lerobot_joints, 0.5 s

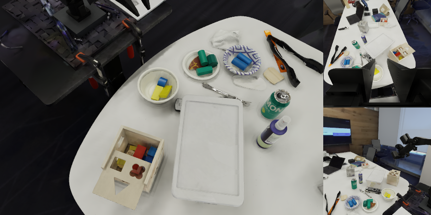R joints -3 74 73 -43 1 5, 365 -20 432, 71 -5 -71, -12 -99 -5, 28. Camera 724 -342 845, -32 34 -88, 74 67 0
{"j1.pos": -2.8, "j2.pos": 74.2, "j3.pos": 72.5, "j4.pos": -43.1, "j5.pos": 0.9, "j6.pos": 5.0, "grip.pos": 32}

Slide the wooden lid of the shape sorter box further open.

{"j1.pos": -12.0, "j2.pos": 99.0, "j3.pos": 80.8, "j4.pos": -40.9, "j5.pos": 3.8, "j6.pos": 22.9, "grip.pos": 0}
